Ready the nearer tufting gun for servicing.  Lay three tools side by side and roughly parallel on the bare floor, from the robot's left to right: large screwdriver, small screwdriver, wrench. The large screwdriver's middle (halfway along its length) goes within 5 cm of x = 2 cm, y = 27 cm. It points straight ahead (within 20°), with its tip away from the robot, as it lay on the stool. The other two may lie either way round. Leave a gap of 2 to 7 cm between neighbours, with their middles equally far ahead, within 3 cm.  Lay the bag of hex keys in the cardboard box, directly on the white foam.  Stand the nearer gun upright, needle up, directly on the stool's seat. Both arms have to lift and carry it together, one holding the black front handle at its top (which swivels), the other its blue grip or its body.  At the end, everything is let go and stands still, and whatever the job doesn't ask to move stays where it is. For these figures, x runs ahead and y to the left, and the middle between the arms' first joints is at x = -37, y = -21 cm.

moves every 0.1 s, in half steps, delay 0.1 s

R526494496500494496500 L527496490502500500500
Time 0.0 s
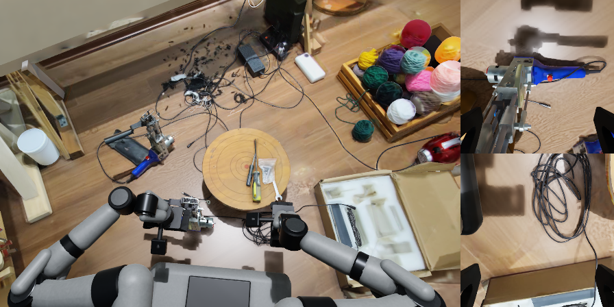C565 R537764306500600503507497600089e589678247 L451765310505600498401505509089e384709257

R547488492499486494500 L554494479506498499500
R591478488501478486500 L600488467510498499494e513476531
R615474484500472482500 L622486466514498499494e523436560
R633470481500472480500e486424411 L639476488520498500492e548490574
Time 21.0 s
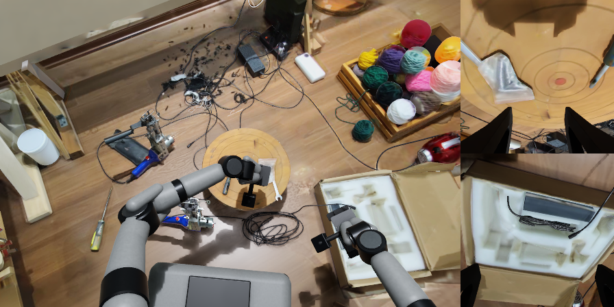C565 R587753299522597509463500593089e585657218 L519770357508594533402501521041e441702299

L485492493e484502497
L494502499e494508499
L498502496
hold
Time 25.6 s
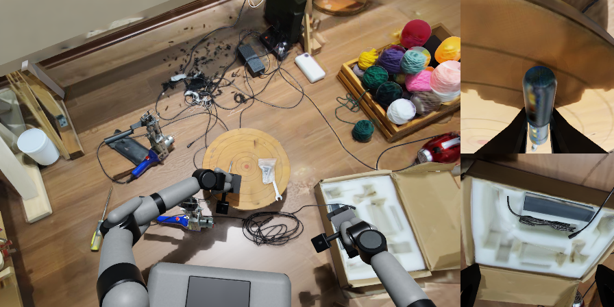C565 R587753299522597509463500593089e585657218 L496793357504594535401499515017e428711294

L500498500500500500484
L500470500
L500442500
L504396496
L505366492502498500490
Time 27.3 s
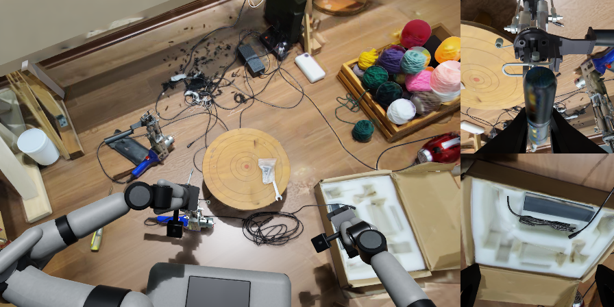C565 R587753299522597509463500593089e585657218 L461739326505594534401501512017e389669261

R484506519502490500500 L358532478500494502490
R469510537502480500500 L364540480
R447516561502466500500 L366550483
R436520572500460500500 L363554492
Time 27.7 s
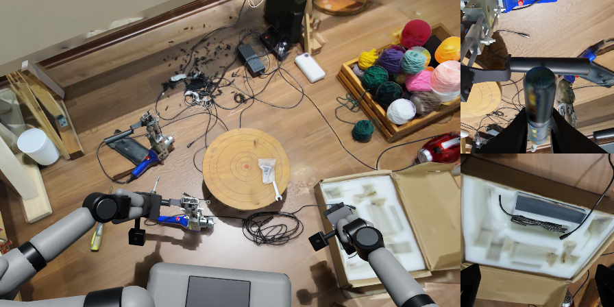C565 R584753303522597511455500590089e586658222 L435745322505593535401501512017e386660245

R432524576500458500494 L365564495498494502490
R434524574500456500494 L375570495500494502490
R436524572500456500494 L390582499
R434524572502458500500 L398592501
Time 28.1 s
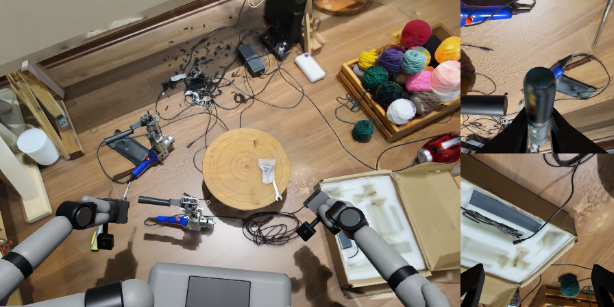C565 R574757316520597517435500576083e588664233 L412756321503594535401500510017e386659241

R432524572502458502500 L416610505
R430524570500458502500 L440622507
R432522570500458500495 L463632509
R428522570502456502495 L469634513
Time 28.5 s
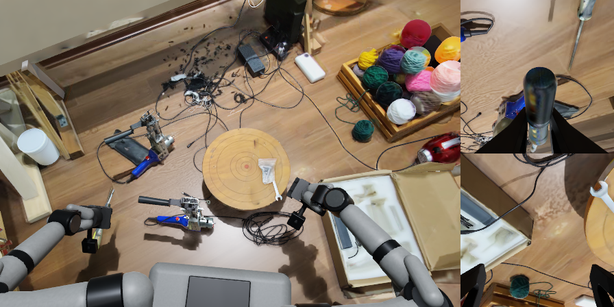C565 R562761330515596522416501554081e588671247 L393777322501594534400498509017e384669248

R428524570502456502494 L480634520
R430524570500458500500 L484636521
R426524573500458502500 L498634520
R422522573500458502500 L508630521
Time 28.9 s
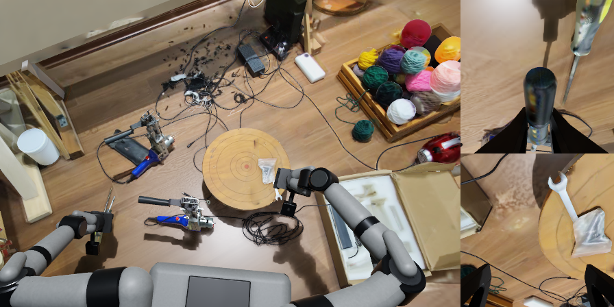C565 R550765346508596526403501524073e582681263 L384807325501594534400498509017e384692258

R433520560500464502500 L515600517
R440518549500470502500 L517572511
R464510525500484502500 L509540507
R481504508 L499518514
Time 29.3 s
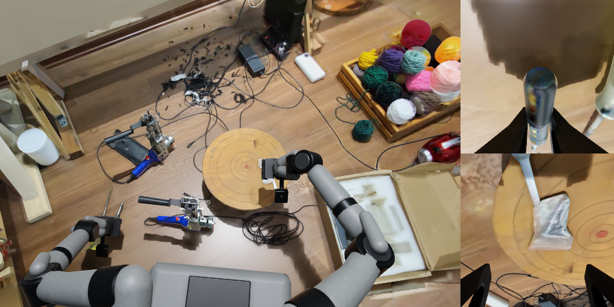C565 R539768358502596528400501503073e574689274 L386826326503595532400500510017e389709262

R492502499 L499510512
R496502498 L497508512
R496502498 L503504510
R496502498 L503500508
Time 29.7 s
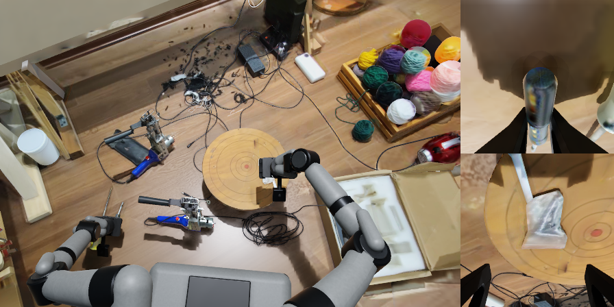C565 R538768358501596528400501501073e573689275 L386829326502594533400499509017e390713263

R496502498 L499494510
R496502498 L497494510
R496502498 L497494510
L497494510
L497494510
L497494510
L497496508
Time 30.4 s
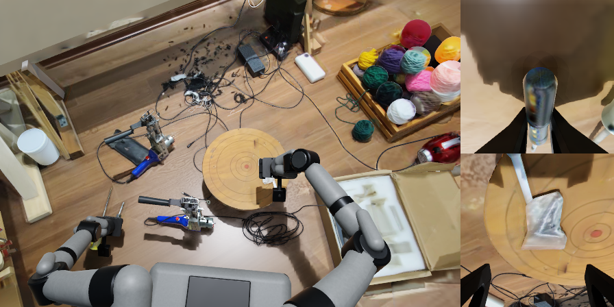C565 R538769358501596528400501501073e573689275 L386829327503594534400499509017e391713263

L498498504
hold
hold
hold
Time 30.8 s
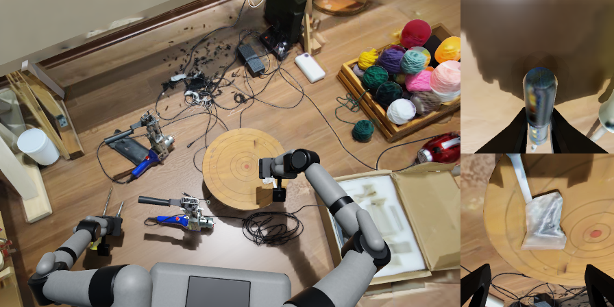C565 R538769358501596528400500501073e572690276 L386829327502594534400499509017e391713263

hold
R499522508 L502498502500498500524
R497544516 L502498502500498500524
R496568522 L500500500500498500521
R490578525 L500500498498500500505
R488574525500502500500 L500484498
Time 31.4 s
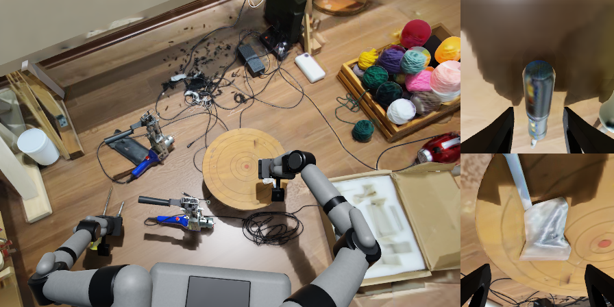C565 R538778362501596528400501501073e569695278 L386829327502594534400499509039e390713263

R488570521 L500468500
R490552519 L497444492
R495538514 L490432479
R495522510 L484412457
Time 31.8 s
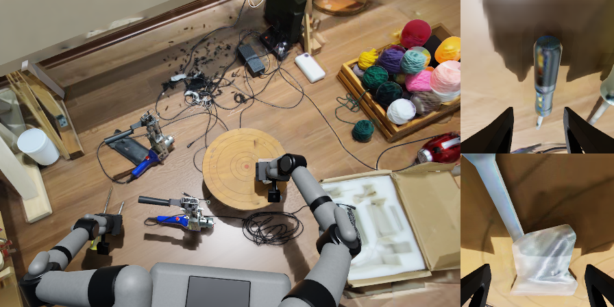C565 R537791364501596527400501501073e562703282 L387822327504594534400501509040e388706261

R499514508 L481396447
R501510508 L480406456
R503510508 L479424470
R503504508 L489460483
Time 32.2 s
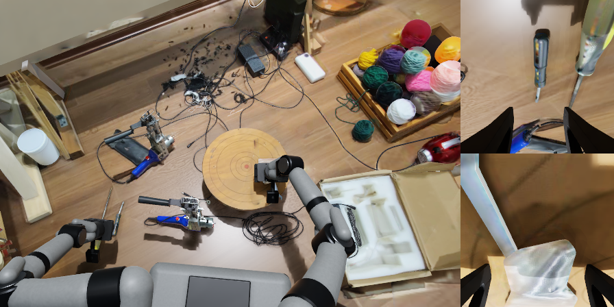C565 R536794365501596527400501501073e560705283 L385805318503594534400500509040e383688255

R502504504 L499488490
R500504504
R502504504 L504502496
R502504504 L502502496
R502504502 L504502496
R502504502 L504502496
R502504504 L504502496
R502504504 L504502496
R502504502 L504502496
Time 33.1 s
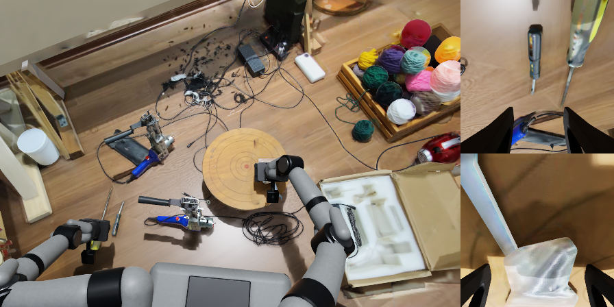C565 R536794365501596527400500501073e560705283 L384801317502594534400499509040e383684254

R502504502 L502502496
R502502502 L502502496
R502502504 L502502496
R504504504 L502502496
R502504502 L502502496
R502504502
R502502502
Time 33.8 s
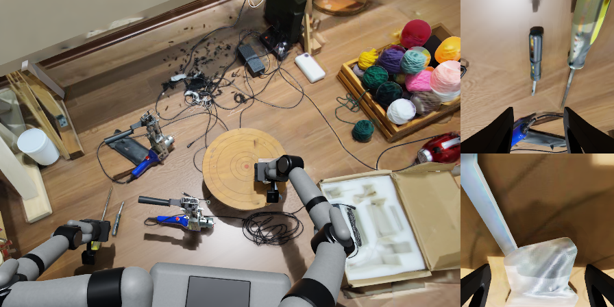C565 R536794365501596527400500501073e560705283 L385801316502594534400499509040e383683253

R502502504
R504504504
R502504502
R502504502
R502502504
R502502504
R502504502
R502504502
R502502504500502500460 L523486492502498500500
R502502504500502500460 L547470486
R504504502500502498460 L581444479502496500500
R504502500502502498462 L589426480504494502500
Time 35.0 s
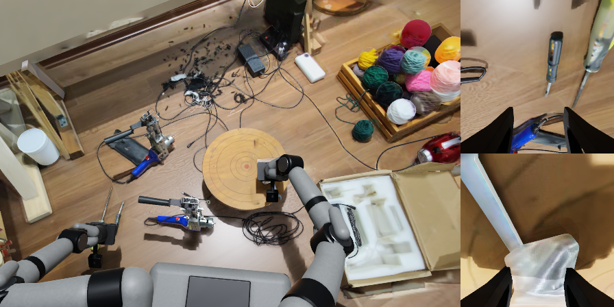C565 R536794366500596527400500501038e560705283 L393799313503594533400500508040e383680251

R502498502502502500465 L602418477504494502500
R506500499500502500465 L600422477504492502500
R508500501500502498465 L605426481506492501500
R506500501 L609430483506494501500
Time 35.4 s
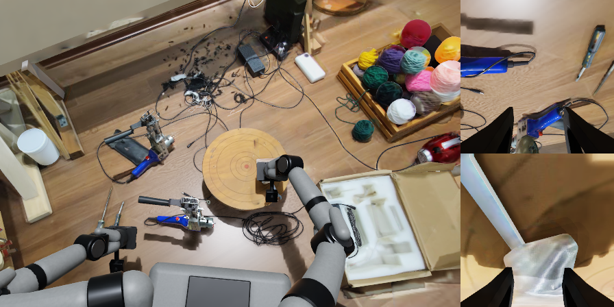C565 R535794366500596528400499501036e560705283 L415784307501594535400500503040e384669246

R504500502 L615436486504494500500
R506500501 L618440490504494500500
R504482502 L622448496504494502500
R504466502 L634452495504496500500
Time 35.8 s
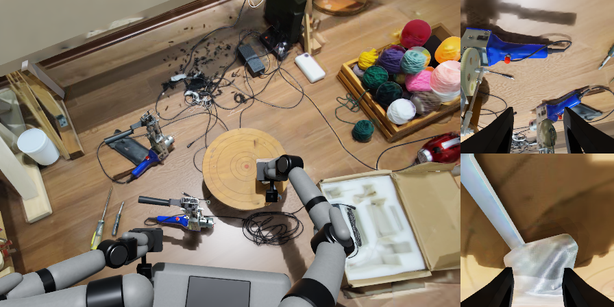C565 R535793365500596528400499501036e561705283 L437772303497593537400498497040e385668245

R512434499502510498490 L639456502504496498500
R522414494502518498490 L642456512508498497500
R562412475502532496490 L646462518508498497500
R599422457502546496490 L649474503504498498500
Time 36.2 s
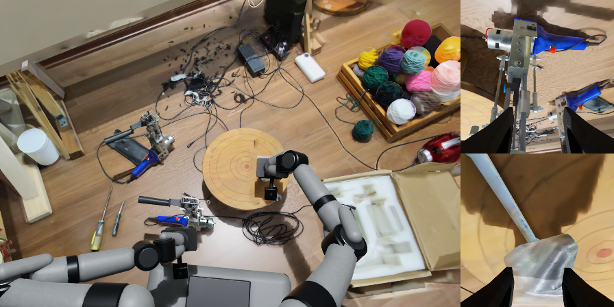C565 R535781364500596527400498509036e567698279 L463765303495592539400498492040e389677259

R631458439500548496490 L651486505e587580629
R645484433499546494490 L649494509502498496500e611570625
R646500427497546494490 L644496516504496500505
R638498426498546496490 L651496511504496498505
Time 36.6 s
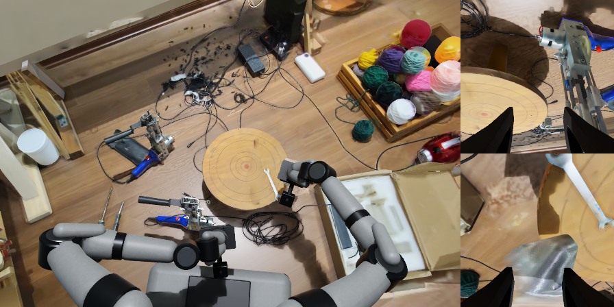C565 R557773353509596527408499538036e581688266 L491763304494592539401498488040e405693282

R637500430498544498490 L653498511504496498500
R639504430498544498490 L649500509504496498500e651528555
R637512432500546498490 L645500528504496496500e646506542
R631516435500544498490 L639500550506496497500
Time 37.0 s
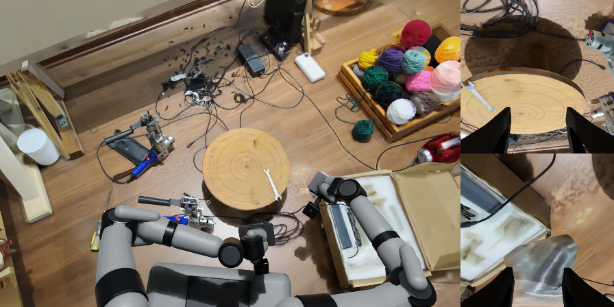C565 R580773341517596522420500560036e587682254 L516763306492591540401499484044e429703294

R631520437500544500490 L613506583504494498500
R635524440500544500490 L589514603502494498500e591490506
R639528440498546498490 L562518619502494498500e573478504
R634530444500546498490 L545516631506494499500
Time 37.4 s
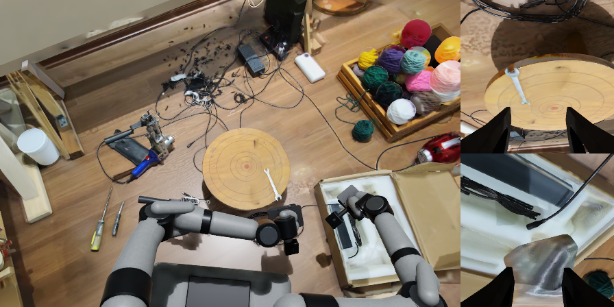C565 R607778327523596515444500583036e590680247 L538766323490591541402499480044e453704298

R629534455502542498490 L535508609504494498500
R628544453500540498490 L529510578
R598576470500528500490 L521506534
R552606494500514504490 L513500513e516482499
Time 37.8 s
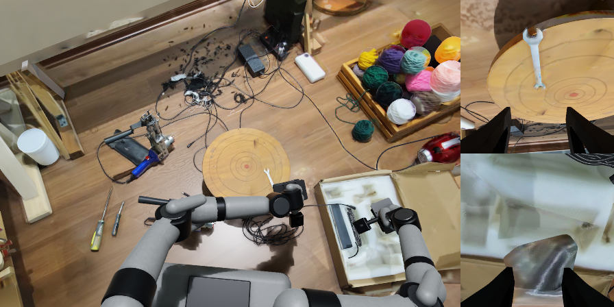C565 R635784317529595509470500595036e590685248 L543769343488590542403498476044e463701297

R510606503 L506498503e508478501
R488586503 L503496506
R492548503 L501496510
R500524504 L501500508
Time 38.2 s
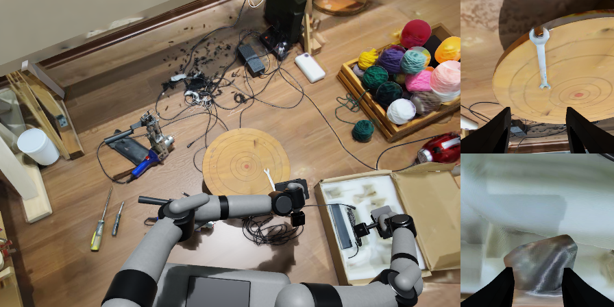C565 R639802317527596507473500596036e587700255 L544769343489590542403499477044e464699297

R502514502 L501500508
R506512501 L503498506
R500510502 L503498506e504484500
R496506500 L501500506e504486500
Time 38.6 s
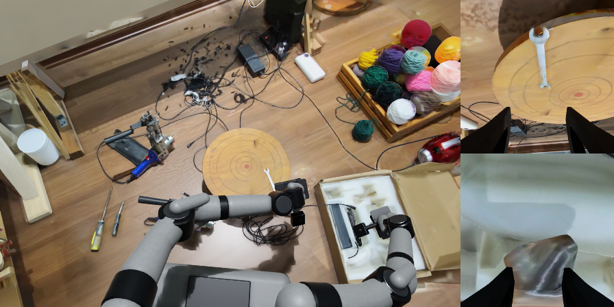C565 R639805317527596507473500596036e586703257 L544769343489590542403498477044e465699297

L501496508
R504498500 L501496508
L501498508
L501498508
L501498508
L501498508
L501498508
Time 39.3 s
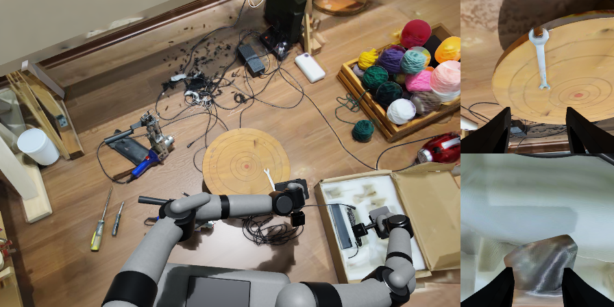C565 R639805317527596507473500596036e586704257 L544769343489590542403498477044e465698297

L501498506
L500498504
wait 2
R500500500500502500526 L495520514500496498500
R500500500500502500526 L490540527498492498500
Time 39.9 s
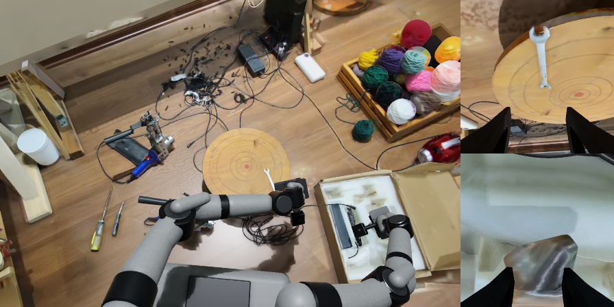C565 R639805317527596507473500596036e586704257 L544769344489590543403499477044e465698297

R502500500500500500523 L479564538494488499500
R500500500500500500505 L479574540492488497500
R500486500 L483574536492490497500
R498472502 L490572527492492499500
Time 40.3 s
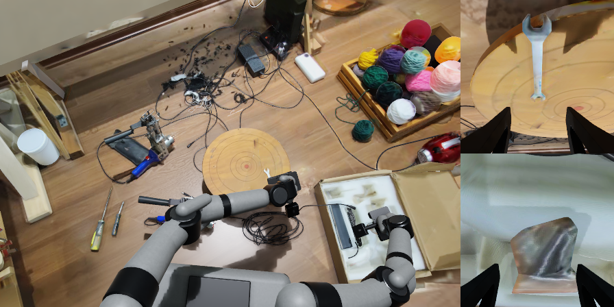C565 R639805317527596507473500596060e586703257 L540781353487591539405500468044e469702296

R500450500 L499556516494496499500
R506434496 L506544503
R497414492 L509530493
R489398493 L509520491
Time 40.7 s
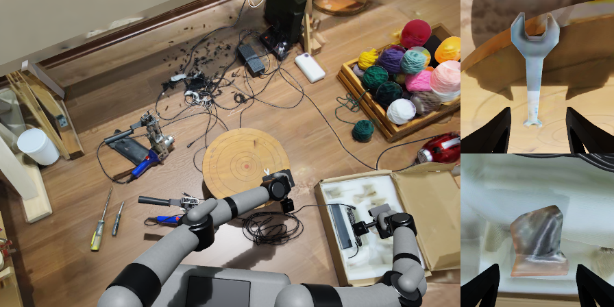C565 R636797317526596508472499596060e589695253 L538791358486592537406499465044e477705293

R491408493 L505516494
R499424494 L502516496
R501462492 L504512496e500514498
R499490492 L503506494e496512500
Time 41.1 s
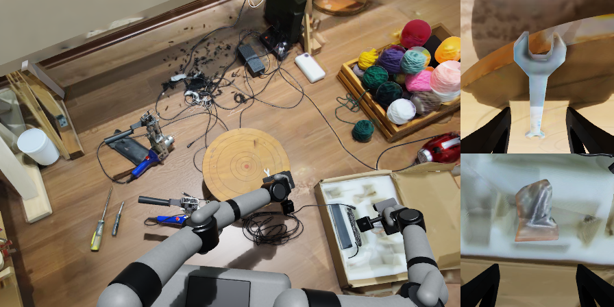C565 R634781317527596509473499596060e591683247 L538794357486592537406500465044e479706292

R501502494 L501508492
R499504494 L497506492
R500502496 L499506494
R499502494 L499506494
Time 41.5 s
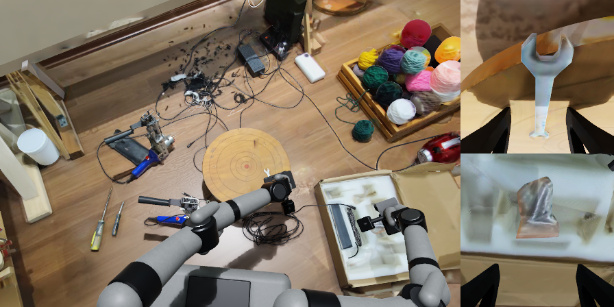C565 R634780317527596509473499596060e591682246 L539794358487592537406501466044e479707292

R500502496 L499506494
R500504496 L497506494
R500502496 L497506494
R500502496 L497506494
R500502496 L497506494
R500502496 L497506494
R500502496 L499506494
R500502496 L499506494
R498502496 L497506494
L497506494
L499506494
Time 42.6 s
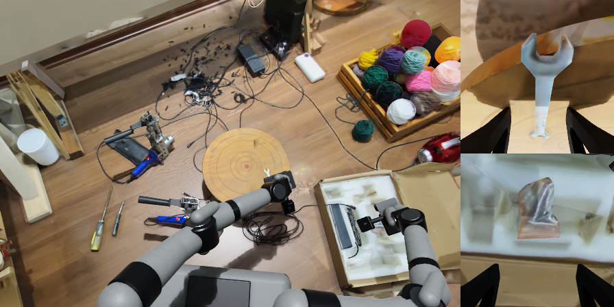C565 R634780317527596508473499596060e591682246 L539794358487592537406501466044e479707292

L499506494
L497506494
L497506492
L497506494
L497506494
L497506494
L501506494
L499506494
L497512494
L497516494
L495514492496500500460
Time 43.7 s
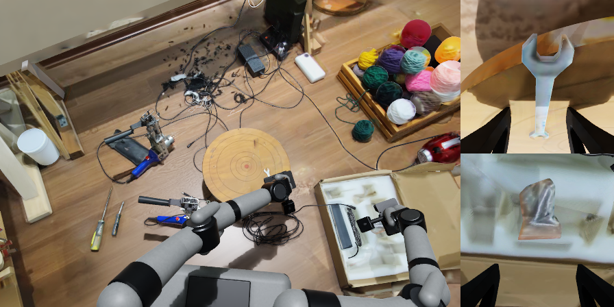C565 R634780316527596508473499596060e591682246 L539794358487592537406500465044e479707291

L499512492496500498460
L497512492496500498470
L497512492498502500480
L497512492498502500480
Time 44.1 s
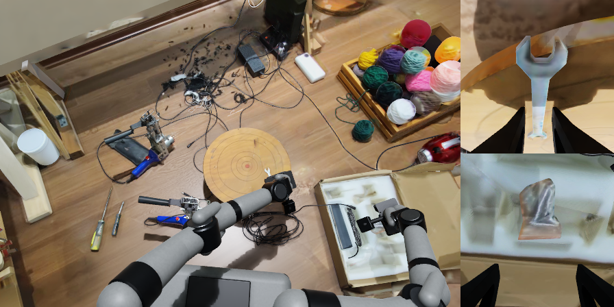C565 R634780316527596508473499596060e591682246 L539794358486592537406500465021e480706291

L495512492498500500480
L493488493
L493462493
L485416493498504502490
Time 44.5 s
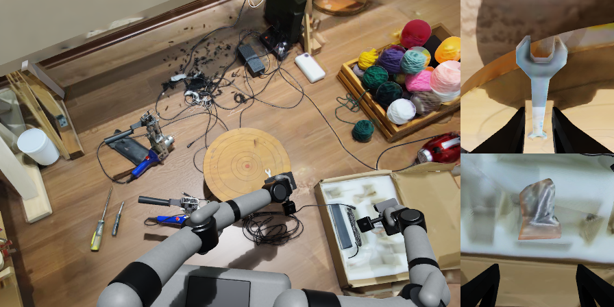C565 R634780316527596508473499596060e591682246 L540793356487592536406500466021e477706292

L480382498500506502490
L472366496502508502490e411452534
L466366497502508502490e418448525
L459368493500506502490
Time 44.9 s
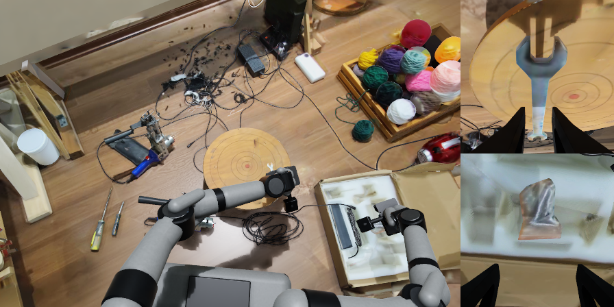C565 R634780316527596508473499596060e591682246 L539773354489593536404500471021e465699298

L457368490502508504490
L434386480502510502490
L407408468500512502490
L373442467500508504490e374422477
